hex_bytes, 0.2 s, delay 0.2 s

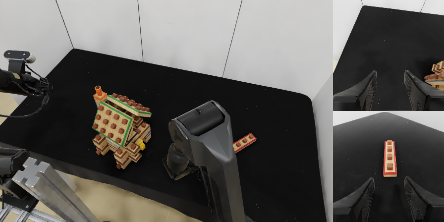R 184 690 383, 73 50 47, 53 0 -85, 51. L -397 516 520, 10 78 62, 99 -3 -13, 47. Camera 736, 0 77 63, 100 0 0

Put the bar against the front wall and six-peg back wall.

80680180A8008008007B98027FC7FE80980681187C
